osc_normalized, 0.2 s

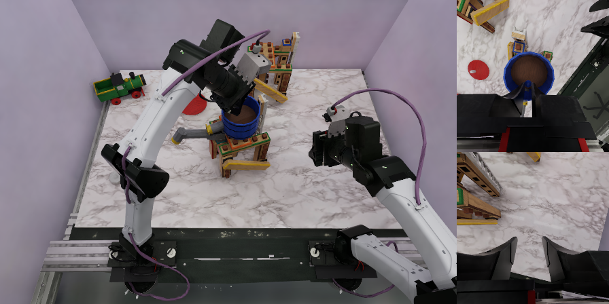R 267 -234 175, 73 19 -65, 26 -97 1, 58. L 338 21 289, 28 -52 -81, -85 -52 3, 14. Camera -107 49 848, 48 -1 -88, -1 -100 0

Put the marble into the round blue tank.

[0.000, 0.000, 0.000, 0.000, 0.000, 0.000, -0.35, 0.007, -0.008, -0.031, 0.003, -0.007, 0.012, 1.00]
